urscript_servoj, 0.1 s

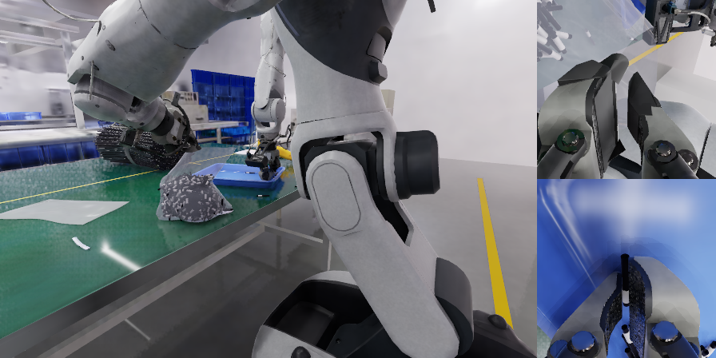R joints 9 -93 -64 -101 -2 11 29, 232 -81 13, 0 0 -100, 100 10 0, 3. L joints 125 -44 -106 -108 -20 -11 -64, 222 258 182, 24 -83 -50, 13 -49 86, 0. Camera -302 691 273, 55 -79 -26, -82 -57 0
servoj([0.1524, -1.6160, -1.1202, -1.7700, -0.0349, 0.1944, 0.5033]) # right
rq_move(248) # right
servoj([2.1866, -0.7640, -1.8499, -1.8831, -0.3515, -0.1914, -1.1233]) # left
rq_move(255) # left

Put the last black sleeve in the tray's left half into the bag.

servoj([0.1708, -1.6123, -1.1150, -1.7928, -0.0305, 0.2005, 0.5069]) # right
rq_move(255) # right
